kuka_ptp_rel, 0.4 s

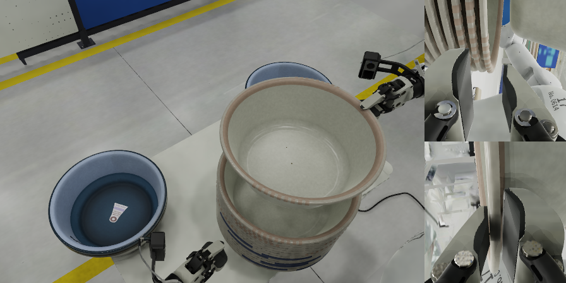R joints -54 -31 81 -104 59 35 66, 402 -174 474, 17 98 -14, -3 -13 -99, 9. L joints 97 -22 -97 -97 -63 0 -74, 360 267 336, 20 -97 -12, 2 -12 99, 20. Camera 145 430 1043, 51 -35 -78, -56 -83 0

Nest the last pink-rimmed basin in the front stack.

R: PTP_REL {A1 0.67, A2 -0.55, A3 -0.80, A4 -0.03, A5 -0.13, A6 0.32, A7 0.22}
R: GRIP(0.0)
L: PTP_REL {A1 0.73, A2 0.99, A3 0.13, A4 -0.18, A5 -0.72, A6 -0.65, A7 0.40}
L: GRIP(19.9)
